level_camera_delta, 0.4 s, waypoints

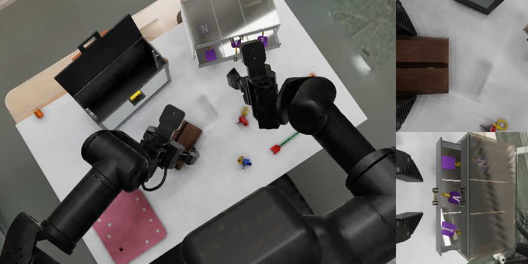R 121 1261 361, -13 85 51, 97 0 26, 50. L -57 1330 189, 16 95 27, 86 0 -50, 90. Camera 1338, 0 99 16, 100 0 0

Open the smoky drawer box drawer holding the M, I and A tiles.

R500500499500500500501 L500500501500501500518
